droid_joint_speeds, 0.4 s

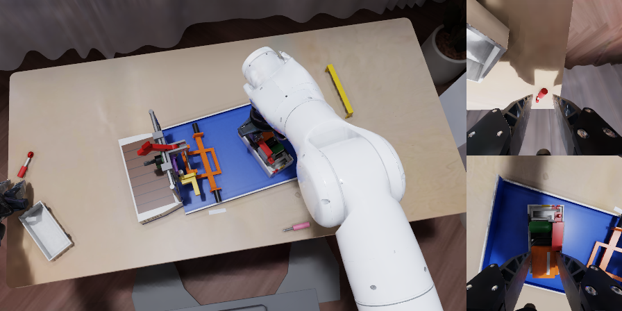R joints 11 -100 -89 -48 -28 -54 -22, 526 -111 80, -6 -5 -100, -43 90 -1, 41. L joints 17 -23 38 -56 80 7 21, 498 533 34, 72 -11 -69, 14 99 -1, 32. Camera 172 15 999, 31 -4 -95, -14 -99 0

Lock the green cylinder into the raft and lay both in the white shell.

[-0.01, 0.00, 0.00, -0.03, 0.03, 0.05, 0.03, 1.00, 0.00, 0.00, 0.00, 0.00, 0.00, 0.00, 0.00, 0.62]
